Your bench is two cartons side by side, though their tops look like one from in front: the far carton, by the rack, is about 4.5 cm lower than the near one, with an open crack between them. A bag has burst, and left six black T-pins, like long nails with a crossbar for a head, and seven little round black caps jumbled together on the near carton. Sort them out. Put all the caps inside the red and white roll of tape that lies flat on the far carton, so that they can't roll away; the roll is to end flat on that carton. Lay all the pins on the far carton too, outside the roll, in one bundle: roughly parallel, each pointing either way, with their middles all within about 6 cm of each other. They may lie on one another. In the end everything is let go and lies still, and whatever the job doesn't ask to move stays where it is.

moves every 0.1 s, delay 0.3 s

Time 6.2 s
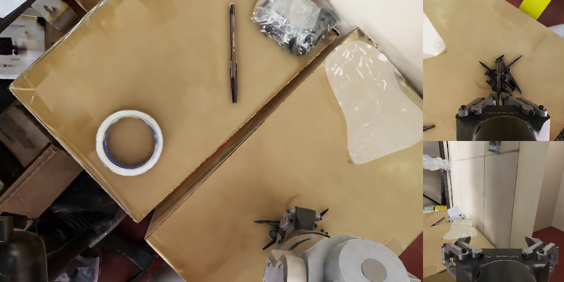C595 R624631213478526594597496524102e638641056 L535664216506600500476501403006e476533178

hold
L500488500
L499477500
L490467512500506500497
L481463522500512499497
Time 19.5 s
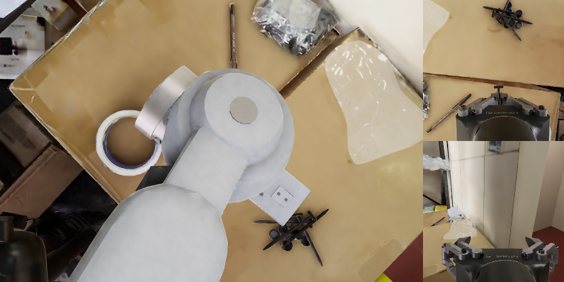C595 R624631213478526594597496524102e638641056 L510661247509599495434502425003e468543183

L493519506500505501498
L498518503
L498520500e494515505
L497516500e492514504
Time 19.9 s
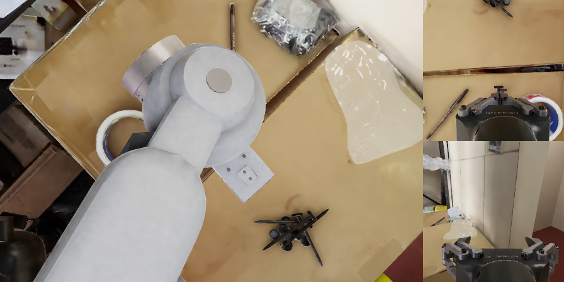C595 R624631213478526594597496524102e638641056 L506668253507600493423501437003e467551186

L500511500500500499498
L500508501
L499508500
L499509499500501500498
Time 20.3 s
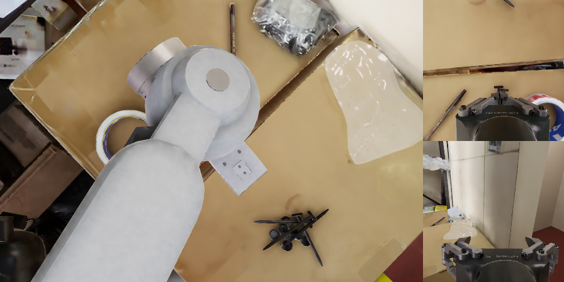C595 R624631213478526594597496524102e638641056 L506675253507600493422501438003e467556188

L499508500
L499508500e495511502
L498506500e494510502
L500503499
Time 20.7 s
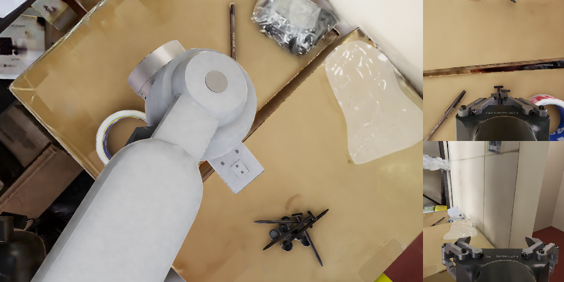C595 R624631213478526594597496524102e638641056 L506678253507600494421502438003e466557189

hold
hold
hold
L499499500500500501514
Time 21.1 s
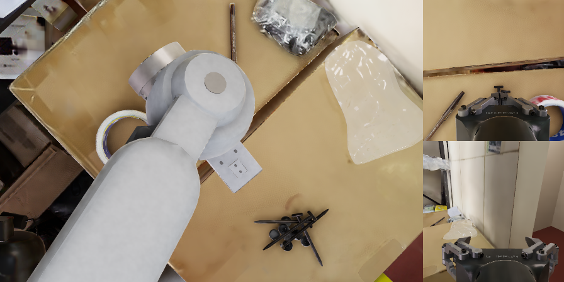C595 R624631213478526594597496524102e638641056 L506679253507600494421502439003e465560189

L499499500500500501512
L500486500500497500509
L501473500500494499500
L504469496500488498500
L506474490500483498500
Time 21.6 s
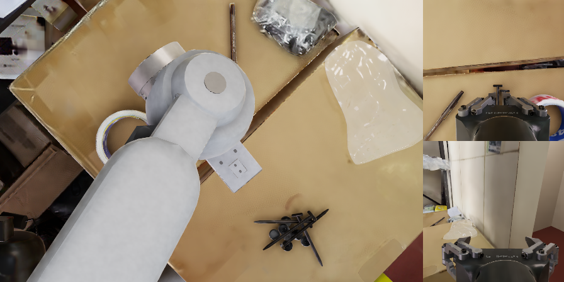C595 R624631213478526594597496524102e638641056 L505679253507600493422501438012e465559189

L509479483499482498500
L511480481499482498500
L512482480499482498500
L513483478500482498500
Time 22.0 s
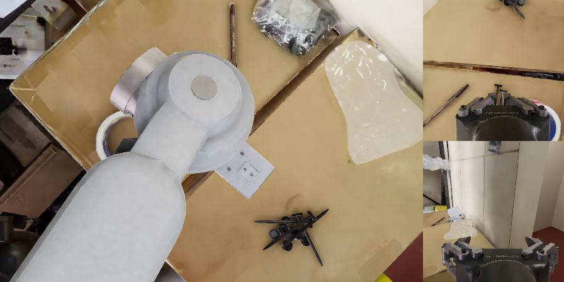C595 R624631213478526594597496524102e638641056 L506668251510599495436503423013e461552186

L513484477500482498500
L513484476499482498500e484490488
L513487476499482498500
L514488475499482498500
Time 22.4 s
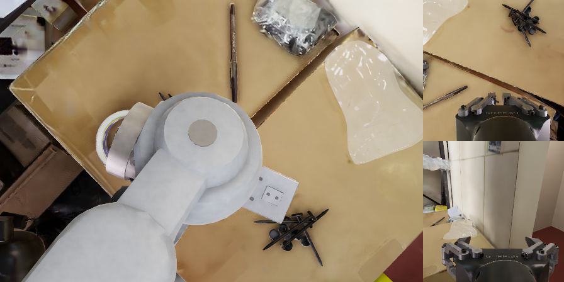C595 R624631213478526594597496524102e638641056 L512659241514599499464505407013e454546180

L515491473499483498500
L515493473500483498500e496483488
L515498472499482498500e503478487
L511501473499482499500
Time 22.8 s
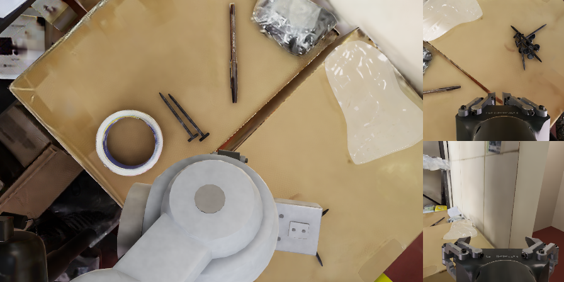C595 R624631213478526594597496524102e638641056 L516655233517599503488505401013e450542176

L510505472499482499500
L509505473500482500500e525466484
L508506474499484501500e522473487
L506506478499487501500
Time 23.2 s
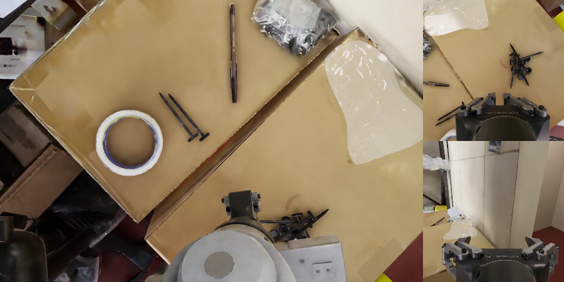C595 R624631213478526594597496524102e638641056 L524653222520598507517504401013e450534171

L504505483500490500500
L502503488500495500500e519483491
L504501490499496500500e527478489
L501501492500494501500
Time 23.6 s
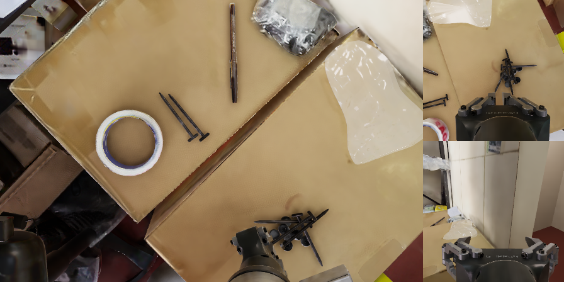C595 R624631213478526594597496524102e638641056 L529655213519598511539503408013e458525167

L501503492500494500500
L502503491500495500500e516489493
L502503492500495500500e519488492
L500502493500495501500
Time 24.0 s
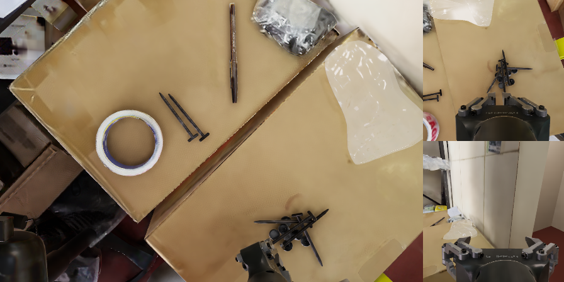C595 R624631213478526594597496524102e638641056 L531655209519597513547502412013e464519164

L499503493499495500500
L500502495
L499501497
hold
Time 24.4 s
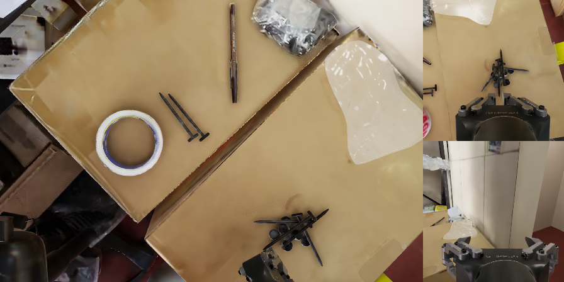C595 R624631213478526594597496524102e638641056 L533656206519597514553502415013e469516161

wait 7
L502509502
L503515503
L503517502
L502513503
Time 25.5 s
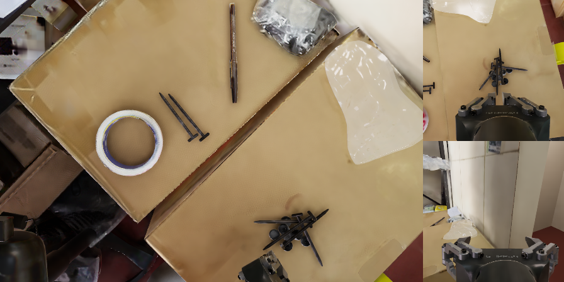C595 R624631213478526594597496524102e638641056 L533657206519597514554502416013e469517162

L502510503
L501509503
L502508503
L501508502e495509508
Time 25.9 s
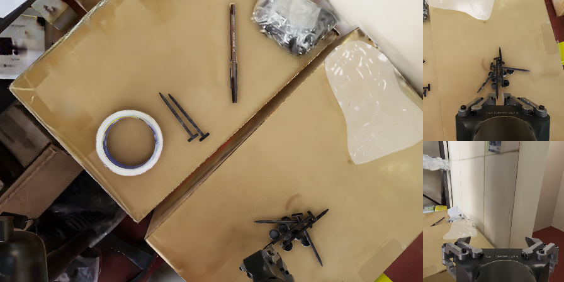C595 R624631213478526594597496524102e638641056 L534662206519597513554501416013e471519165

L502507502e494509508
L503505501
L503502502
L502500502
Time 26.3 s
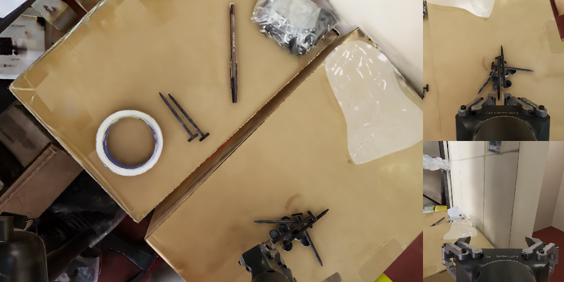C595 R624631213478526594597496524102e638641056 L534665207518597514554502416013e471521168

L502500501
hold
hold
hold
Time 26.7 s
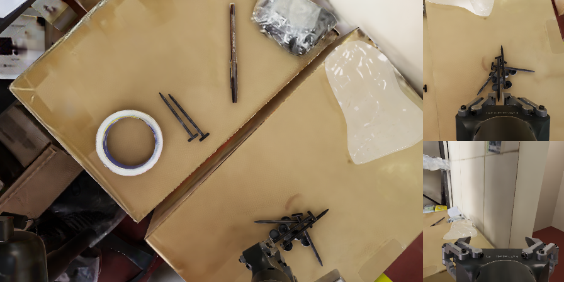C595 R624631213478526594597496524102e638641056 L535666207518597513555501416013e471523169

L500500501501500500487
L500500501501500500487
L500500499500500500492
hold
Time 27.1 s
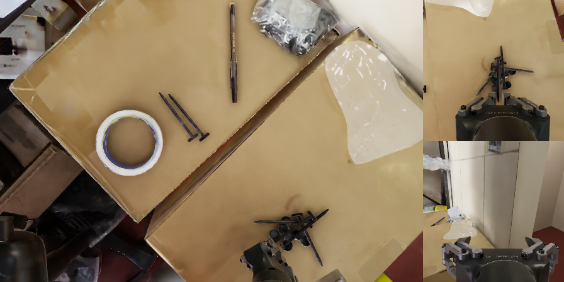C595 R624631213478526594597496524102e638641056 L535666207518597514554502416011e471523169

hold
hold
L500488500
L500475501
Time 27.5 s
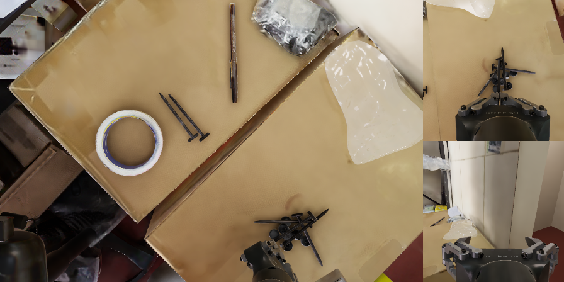C595 R624631213478526594597496524102e638641056 L535666208518597514554502416004e471522169

L496469509500509500497
L491470516500517501497
L486475526501518501497e496494493
L486478530502518500497e504494495
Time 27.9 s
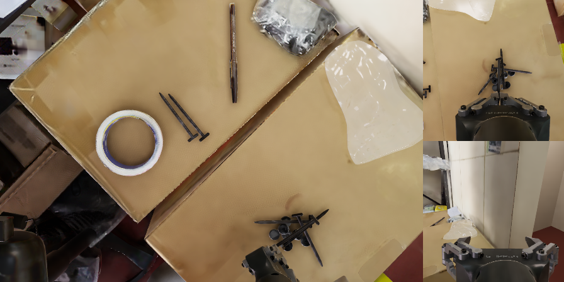C595 R624631213478526594597496524102e638641056 L535661207518597513551502414004e470520166

L481486533501518501497
L480490535501518501497
L480498536501518501497
L480502535501518501497
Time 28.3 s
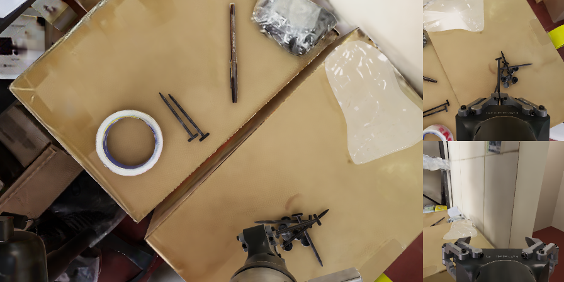C595 R624631213478526594597496524102e638641056 L528651216520598507525502403004e467519164

L480507534501518501497
L480508534501518501497e495525521
L480510533500518501497e493529522
L483509533500518500497
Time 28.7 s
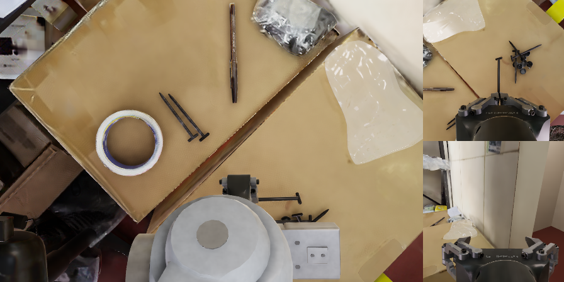C595 R624631213478526594597496524102e638641056 L519651231520598501492503400004e467525170

L483508534501519500497
L481508535502519501497
L479509534501518501497e501533519
L479509534501518501497e501536519
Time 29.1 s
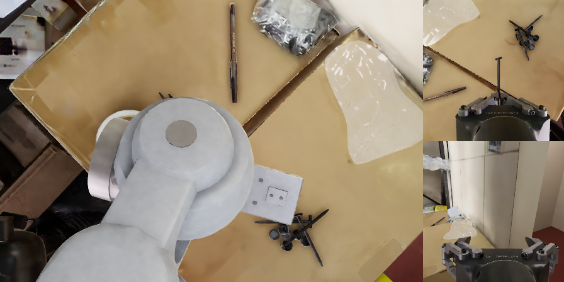C595 R624631213478526594597496524102e638641056 L512655242519598496468502405003e467534178

L482510534501518500497
L482510534502519501497
L485516531502519501497
L486519526501517501497
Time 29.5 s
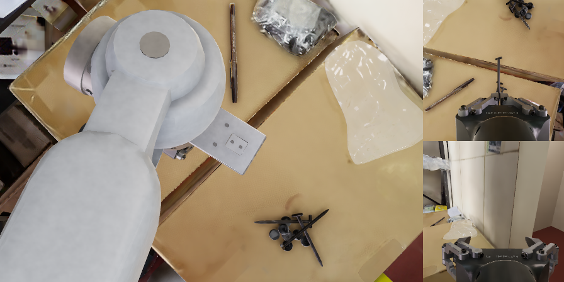C595 R624631213478526594597496524102e638641056 L504660255515598491442501419003e469547185

L491513517501510500497
L496512511501503500497
L498514506e497516503
L499519501e495516503
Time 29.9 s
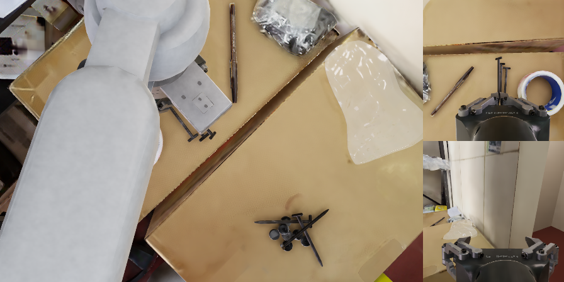C595 R624631213478526594597496524102e638641056 L498667265512599487423501436004e474562191

L501515500
L500510503
L499508503501501500497
L500508502
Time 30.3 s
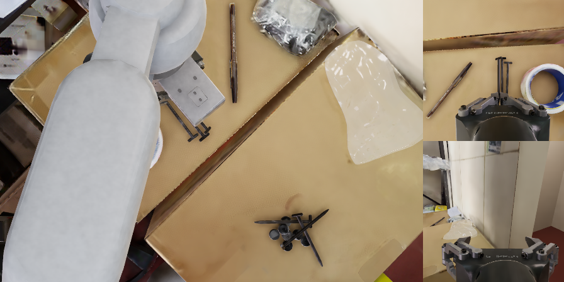C595 R624631213478526594597496524102e638641056 L498673267511599487422501438004e475568193

L500507501
L499508501
L498508501e496509501
L499505501e495508500
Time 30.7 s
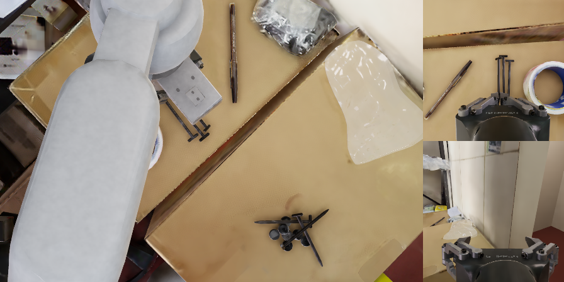C595 R624631213478526594597496524102e638641056 L498676268512599488421502439004e475571193

L501502500
hold
L498499501
hold
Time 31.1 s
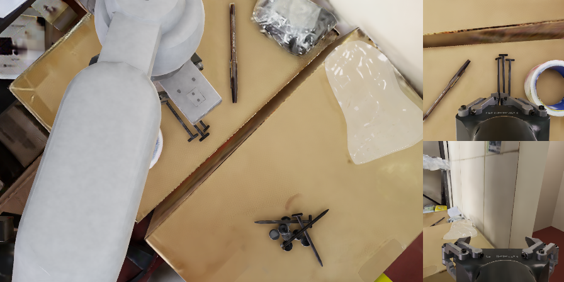C595 R624631213478526594597496524102e638641056 L498678268511599488421501439004e474573193

hold
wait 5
L500500501500500500514
L500499501500500500511
L501486499500499500509
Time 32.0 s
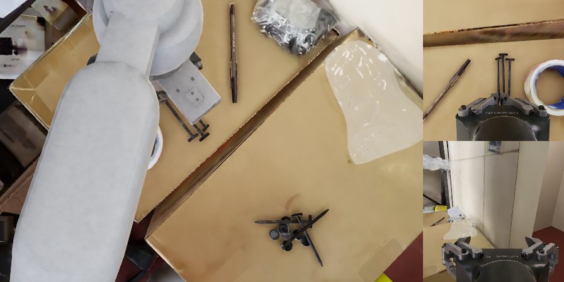C595 R624631213478526594597496524102e638641056 L498678268511599488421502439004e474573193

L503474497500497500500
L509469493500490499500
L515474486500484498500
L520482479499483498500
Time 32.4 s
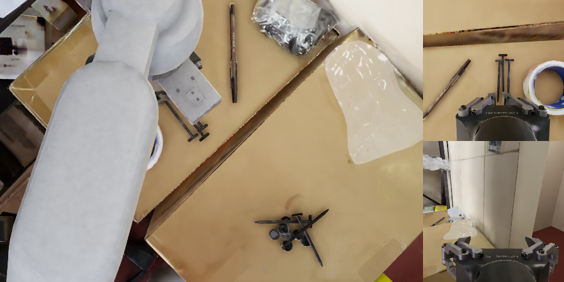C595 R624631213478526594597496524102e638641056 L497675268511599488422501437013e473571193

L521484476499483498500
L522486475499483499500
L521487475499483499500
L522487475499483498500
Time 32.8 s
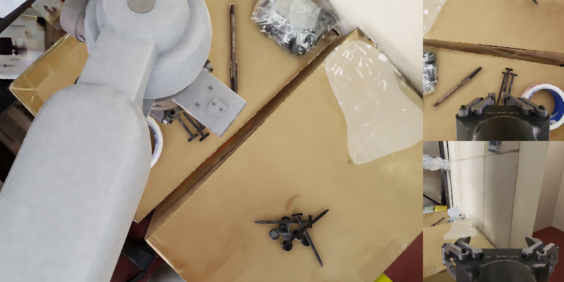C595 R624631213478526594597496524102e638641056 L503664262516598493439504421013e467559189

L521487475499483498500
L522488475499483499500
L523489474499483499500
L523493474499483498500
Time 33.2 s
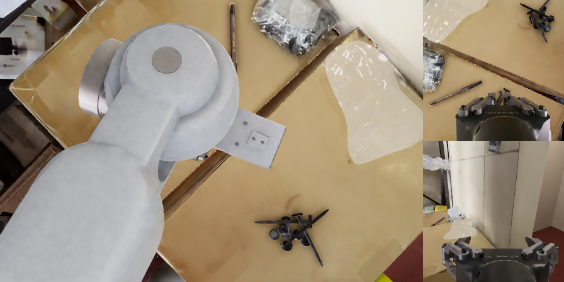C595 R624631213478526594597496524102e638641056 L512658251520598498466505406013e460548183

L524495474499483498500
L524499472499483499500
L524500473499483499500
L524502473499483499500e502488494
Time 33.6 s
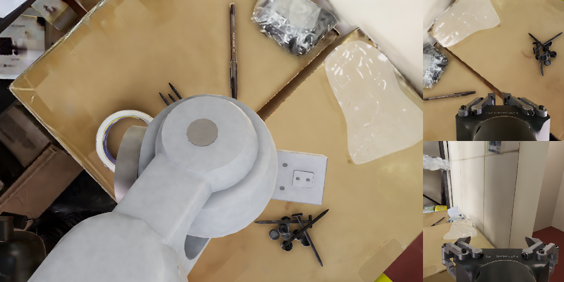C595 R624631213478526594597496524102e638641056 L521654243522598502490505401013e457542180

L523503473499483499500e518474490
L521504474500483500500
L518506475500483500500
L516507475499485500500e524478490
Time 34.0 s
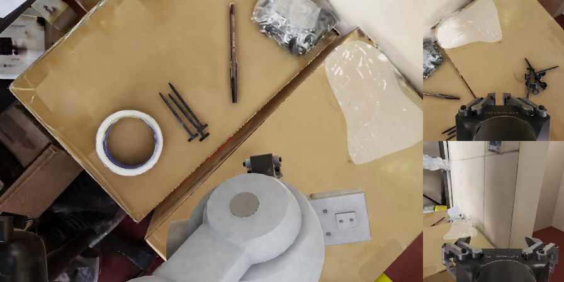C595 R624631213478526594597496524102e638641056 L532654232524597507517503402013e456539177

L513506479499487501500e526479490
L510504485500489501500
L505503492500495500500
L505502493500496500500e516489493
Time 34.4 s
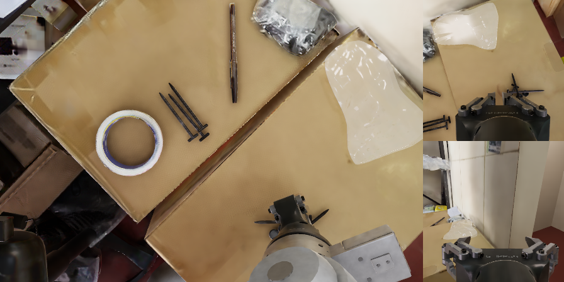C595 R624631213478526594597496524102e638641056 L542655222523597512541502409013e465529173

L507501493500494500500e520487492
L505502493501495501500
L503503494500495500500
L504502494500496500500
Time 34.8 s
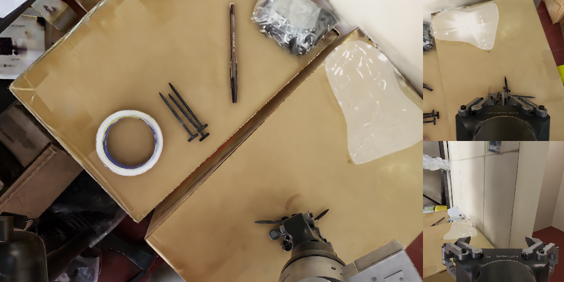C595 R624631213478526594597496524102e638641056 L546656218522597514550502413013e471524171

L505501495500496500500
L505501494500496500500
L505501495
L503501497
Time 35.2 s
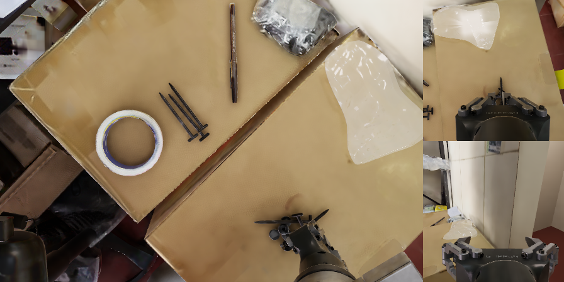C595 R624631213478526594597496524102e638641056 L548656215520597516557502418013e475522169

hold
hold
hold
L502509502
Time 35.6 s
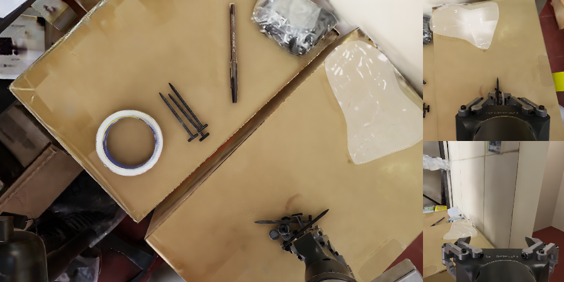C595 R624631213478526594597496524102e638641056 L549656214520597517558502419013e477522169

L504515503
L503517503
L501513504e496513512
L500511504e493513511
L502508502
L502506503
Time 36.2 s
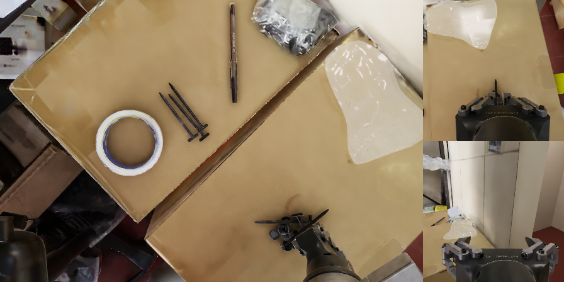C595 R624631213478526594597496524102e638641056 L550662214520597517558503419013e478525172

L502506504
L502508503e496510508
L501507503e494511508
L501504501
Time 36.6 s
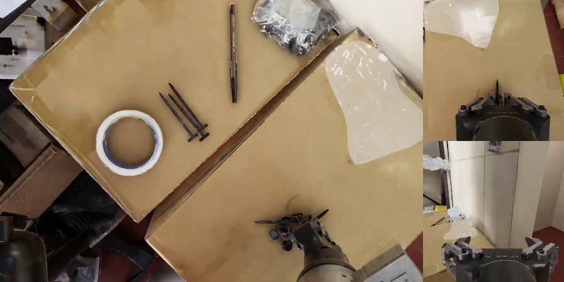C595 R624631213478526594597496524102e638641056 L551665215520597517558502419013e477528175

hold
hold
hold
hold
